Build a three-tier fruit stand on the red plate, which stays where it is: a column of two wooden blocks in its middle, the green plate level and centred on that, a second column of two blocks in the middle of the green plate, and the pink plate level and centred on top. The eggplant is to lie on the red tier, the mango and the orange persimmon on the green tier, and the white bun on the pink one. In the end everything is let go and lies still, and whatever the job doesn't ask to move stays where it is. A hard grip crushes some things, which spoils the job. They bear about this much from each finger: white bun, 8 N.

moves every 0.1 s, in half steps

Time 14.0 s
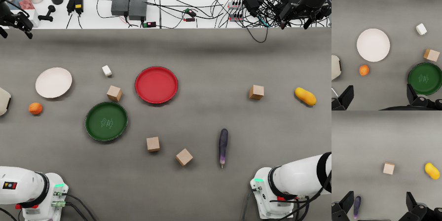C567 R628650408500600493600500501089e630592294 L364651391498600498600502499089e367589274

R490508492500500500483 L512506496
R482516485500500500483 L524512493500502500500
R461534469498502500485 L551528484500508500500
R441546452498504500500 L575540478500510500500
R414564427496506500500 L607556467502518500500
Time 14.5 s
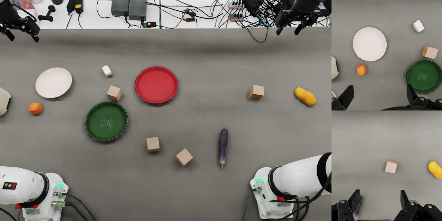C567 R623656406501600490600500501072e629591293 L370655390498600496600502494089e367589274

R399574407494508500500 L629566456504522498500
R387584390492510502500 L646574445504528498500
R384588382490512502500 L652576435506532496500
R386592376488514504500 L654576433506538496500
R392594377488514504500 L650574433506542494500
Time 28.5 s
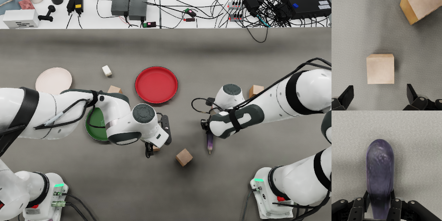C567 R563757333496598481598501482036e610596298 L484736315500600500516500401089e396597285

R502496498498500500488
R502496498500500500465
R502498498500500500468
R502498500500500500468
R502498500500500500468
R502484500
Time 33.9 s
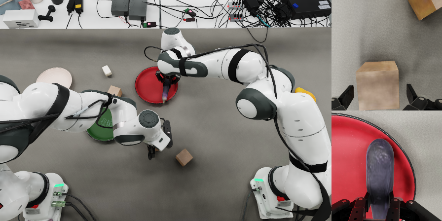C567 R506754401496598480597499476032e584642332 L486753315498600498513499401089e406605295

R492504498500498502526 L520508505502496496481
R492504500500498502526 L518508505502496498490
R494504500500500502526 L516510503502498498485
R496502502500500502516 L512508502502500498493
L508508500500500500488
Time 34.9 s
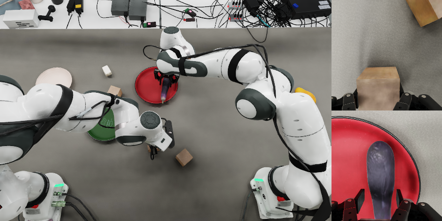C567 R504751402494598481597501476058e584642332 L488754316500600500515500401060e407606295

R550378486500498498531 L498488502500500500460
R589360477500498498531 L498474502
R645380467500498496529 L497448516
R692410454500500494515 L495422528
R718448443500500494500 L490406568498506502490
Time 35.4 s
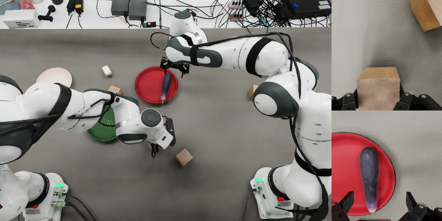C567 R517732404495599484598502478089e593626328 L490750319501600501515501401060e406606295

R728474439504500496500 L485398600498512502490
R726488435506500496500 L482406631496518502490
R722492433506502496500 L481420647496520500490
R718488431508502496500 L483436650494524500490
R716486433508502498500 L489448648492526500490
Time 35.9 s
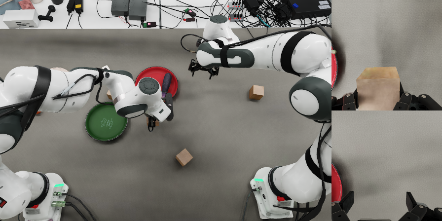C567 R555731401497599489598500480089e608607318 L487736348500600505505505400059e400605299

R714482435510502498500 L497462648490528500490
R712482437510502498500 L505472648488530500490
R710482437510502498500 L511482650488530500490
R708484437510502498500 L513486654488530500490
R704486436510502498500 L515494653488526498490
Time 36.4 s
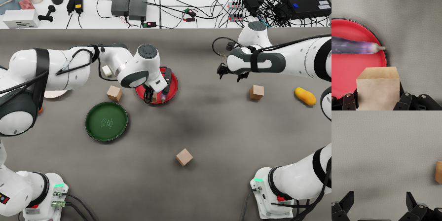C567 R591730398499600495598501481089e620597306 L484731379499600504490504401059e400613311

R700486438508502498500 L515500653490526498490
R684488440508502498500 L520522633492522498490
R668492441506502498500 L522540617492520498490
R642498444 L528560577492516498490
R622504446504502500500 L530572549494512498490
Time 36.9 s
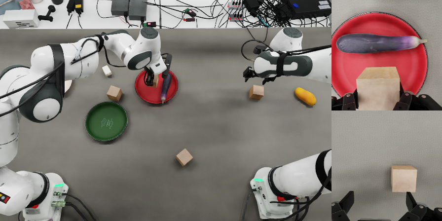C567 R623730394500600499598500482089e628594299 L485739402499600502481502402059e405630323

R594516451 L529566521494510498490
R571524454 L526554505496510500490
R543526457 L524530501498510498490
R525528463 L520512503498508498490
R515522466 L516496505500508498490
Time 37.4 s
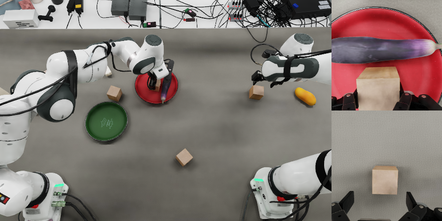C567 R632734392500600500598500483089e630593299 L488752403499600500480500402059e408640327

R513518470 L512486504500508498490
R513512472 L510482504500508498490
R513510472 L508484500498506498490
R513508472 L506484500498506498490
R513508472 L506484500498506498490
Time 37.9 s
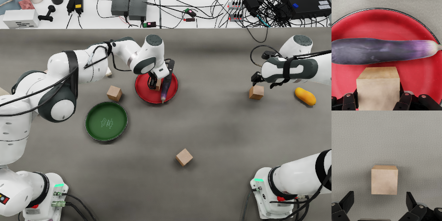C567 R632735391500600500598500483089e630594300 L488751404499600501479501402059e409640327

R511506476 L506486498498506498490
R509500482 L504490496
R502494488 L502494492
R498490494 L500496492
R496488496 L500496492
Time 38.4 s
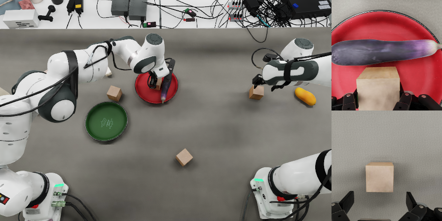C567 R634737389500600500598500481089e630593299 L489750405499600501476501403059e409640327

R496490498 L500496492
R496492496 L502496494
R496496496 L500496494
R496498498 L500496496
R498502498
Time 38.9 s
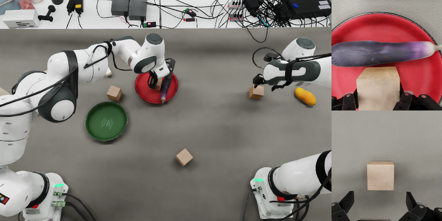C567 R634736388500600501598500481089e630593298 L489750404499600500477500403059e409640327

hold
L498498500
L496498500
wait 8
R498514510 L504506500
R497528516 L506510502
R499558524 L510514504
R499586534 L512518506
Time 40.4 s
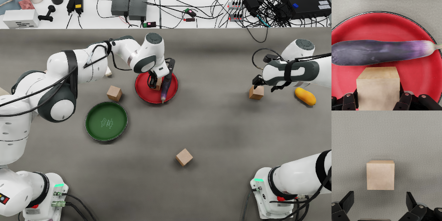C567 R634738388499600500598501481089e630594300 L489750404499600500477500403059e409640327

R501598538 L512516506
R503602538 L512516508
R503584534 L514516508
R503564530 L514516508
R501538528 L514514508
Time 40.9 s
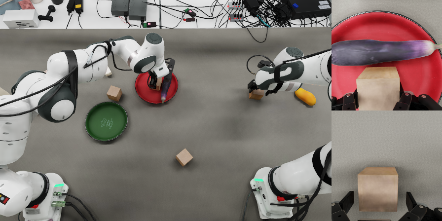C567 R634752389499600499598500481089e629599312 L489750404499600500477499403059e409640327

R501520524 L514514508
R501508522504500500490 L514512508
R501504520504500500490 L512510508
R501506518504500500481 L508506506500500500530
R501506518504500500490 L504500504500500500530
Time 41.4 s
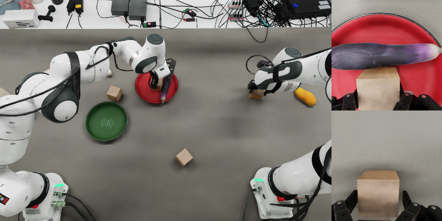C567 R634753391500600499598500481078e629600314 L490752405500600499477499403059e410643327

R502506514502500500485 L500500502500500500530
R502508510502500500494 L498500500500500500522
R500508508500500500489 L496500498500500500509
R500506504500500500494 L496500498
R500504502500500500483 L496488498
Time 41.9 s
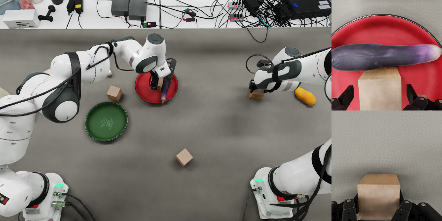C567 R634754393499600500598501481059e629601315 L491752405500600500477500403089e410643327

R500502500500500500486 L496474498
R500502500500500500460 L488444496
R500502500500500500460 L480416491
R500488500500500500460 L445390478494494502460
R500474500 L409378463486486504460
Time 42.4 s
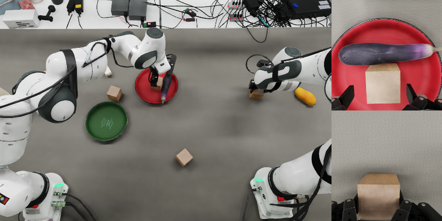C567 R634754393499600500598501481059e629601314 L490742406500600499479499402080e408639326

R482448501 L364390448476476505460
R464422499 L334406435468468507473
R418410497 L316436426462460505488
R376402494 L312458420458454503500
R342410493 L313480416454450501500
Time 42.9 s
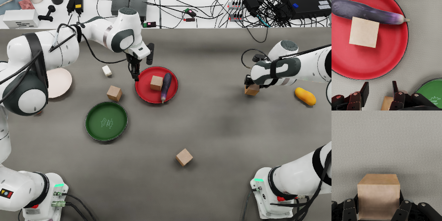C567 R622746396498600501598502481059e627599311 L462727398502597475500475403044e393623324

R326424490 L317494414452448498500
R328440493 L321504414452446496500
R336450495498504494490 L325510414454446495500
R344454501498504492490 L332514419458450493500
R348460507498504492490 L336518421462454491500
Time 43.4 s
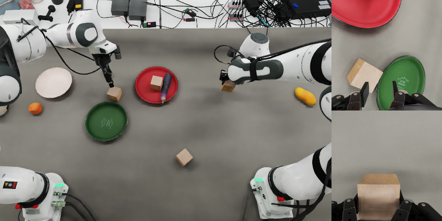C567 R585737396495600500598505481059e618598308 L430730387520584449528445421044e376617324

R348466513498504492490 L354526425470462491500
R345472517498504490490 L370532430476468491500
R343476521498504490490 L400542439482476493500
R341476523500504490490 L426552446486482496500
R339474525500504490490 L457554459492488500500
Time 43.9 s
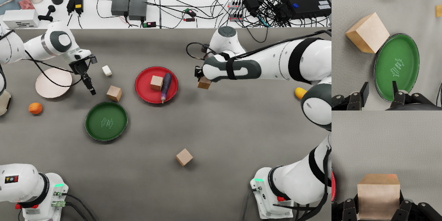C567 R552732397494600499598505480059e608603312 L408737379535573442536432436044e364617325

R339474527502506490490 L481560471496492502500
R339472527502506488490 L497556484
R339470529502504488490 L500548488
R341472531502504488490 L498534490
R343472533504504488490 L498520492
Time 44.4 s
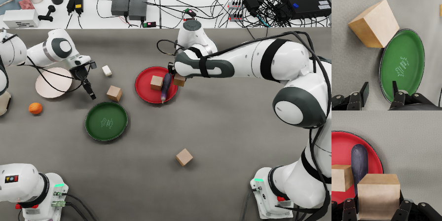C567 R519728399495600497598505479059e595614318 L407745377536572441537430439044e363619327

R355480535504504488490 L498512494
R365486536506504488490 L496508496
R385500534506504488490 L496508496
R399510533508504490490 L496506492
R433526530508504490490 L496504490
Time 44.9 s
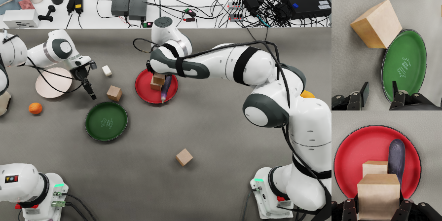C567 R494730401495600496598504479059e582630323 L407746377536573441538431438044e363620327

R459534527508504490490 L496502490
R485528522508504488490 L496498494
R497516518508504488490 L498494496
R504496514508504488490 L498492498
R504484510510504488490 L498492500
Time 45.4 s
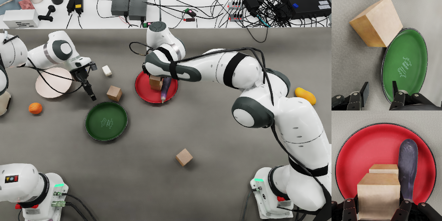C567 R490737403495600496598504478059e578640326 L407746376536573442538431438044e363619327

R506484508510504488490 L498494500
R506484508510504488490
R506484506510504488490
R506484506510502488490
R504484504508502490490
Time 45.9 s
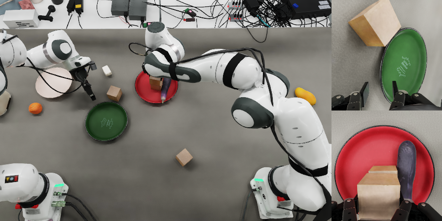C567 R490737403497600498597502477059e577640325 L407746376536573442538432438044e363618326

R504486504504502494490
R506490504
R506496504
R506500504
hold
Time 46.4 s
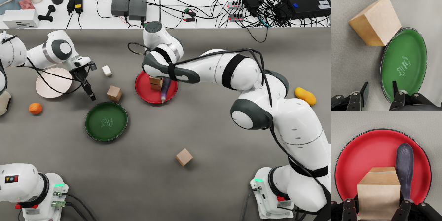C567 R490735404499600500597501476059e577640325 L406746376536573442538432438044e363618326

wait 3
R498506498 L506510494
R498512498 L510520486
R496514498 L517530477
R496516500 L523538471
R494512500 L525538471
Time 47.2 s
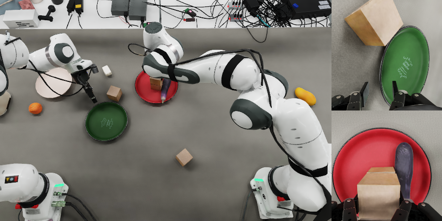C567 R491737404500600500597500476059e577640325 L408749373535574442539432437044e364619326

R494508502 L525536473
R492504502 L523532479
R492502504 L521528483
R492502504 L518522487
R492502502 L518518491
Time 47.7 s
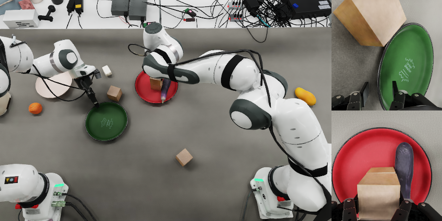C567 R491737404500600500597500476059e576641325 L410754369534574442539433438044e365619326

R494502502500498502530 L516512495500498496489
R494502500500498500530 L514508496500498496489
R496502500500498500530 L512506498500498496484
R498502500500498500520 L512506498500500496494
R500502498500498500507 L512504500500500496491
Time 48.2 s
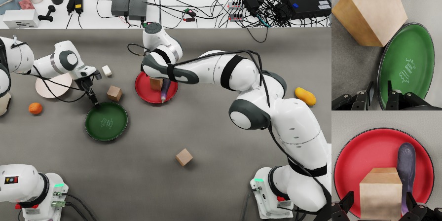C567 R490737404499600500597501476089e576642325 L411755368534574442540433438027e366619327

L512504500
R502488498 L510504500500500496493
R502474500 L506504500
R506442498 L502504500498500496492
R510412496 L500502502500500496495
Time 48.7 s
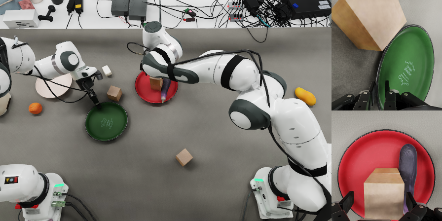C567 R489735405498600501597502477089e577640325 L412755368535573442539432438018e366620327

R546386489498496498500 L500500502500500496480
R583370483498492496500 L498498504500500498485
R635392474496488496500 L498498504500500498486
R681424464496486496500 L498498502500502498492
R710464453494484496500 L500498502500502498492
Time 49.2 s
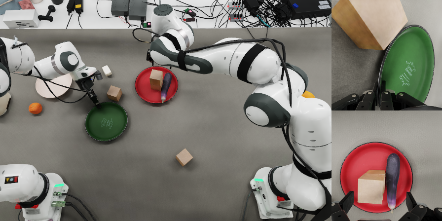C567 R502717408499600502599502483089e585626322 L412756368536573442539432438009e365620327

R720490443494482498500 L500498502500502498492
R720506435494480498500
R714510431494478500500
R708508431496478502500 L500484502
R704506430496476504500 L500470502
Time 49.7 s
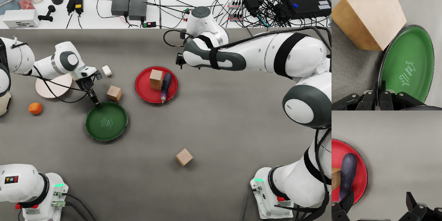C567 R538718406501600502600499499089e602607315 L412755369536573442538432437009e365619327

R702504432496476504500 L500436500498498500492
R700502434496476504500 L498402496498494500492
R700502436496476506500 L504356498498484502492
R698502436496476506500 L508322498498474504492
R696504438498476506500 L528308511498462506492
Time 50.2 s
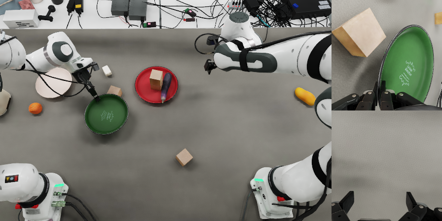C567 R573720403502600500598497520089e616598306 L415738373543572445540430440009e364613321

R692504438498476506500 L547310518498454508492
R688504438498476508500 L579344535498446508492
R686504438498476508500 L602378549496442508492
R684504440500476508500 L622416566494438508492
R680504440500476508500 L633444582494438508492
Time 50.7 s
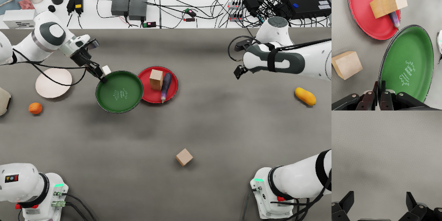C567 R609722400503600500592497540089e625594299 L431712385558572463558431457009e367603310

R676506440500476508500 L641464593494442506492
R674506439500476508500 L645474599494444504492
R670506441500478508500 L637490598494454504492
R668506443500478508500 L629502598494460502492
R666506445502480510500 L611522588494472500492
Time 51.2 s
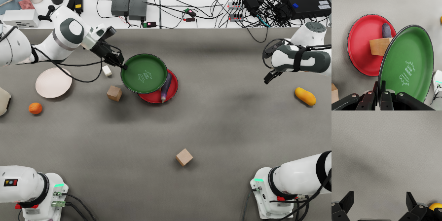C567 R645724396504600499582498557089e632593296 L456709401565574481570432476009e374607314

R664506447502482510500 L596534579494478500492
R662510449502482510500 L568548558494486500492
R660514451502484508500 L545554541496490500492
R655516459502486508500 L525546527496492502492
R653520467502488508500 L513534516498494504492
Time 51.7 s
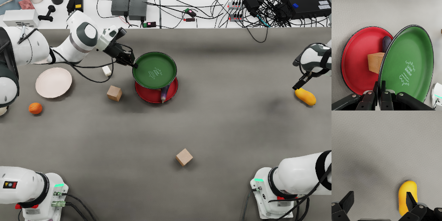C567 R678724389503600499572499570089e639593297 L465719409567572483570431482009e377616323

R641526476500492508500 L510514512
R633530482500494506500 L510500508
R613536484500496506500 L510494506
R597538485500498506500 L510492506
R570544486500502508500 L510494504
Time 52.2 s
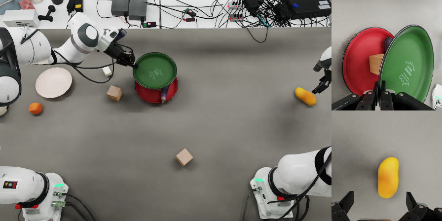C567 R702728387503600499566499575089e644597304 L465720410567572483570431483009e378617324

R552548488502504508500 L510496504
R528544489502506506500 L508496502
R512540488502506506500 L504498500
R502526488504506506500
R498514488504506506500 L494498500
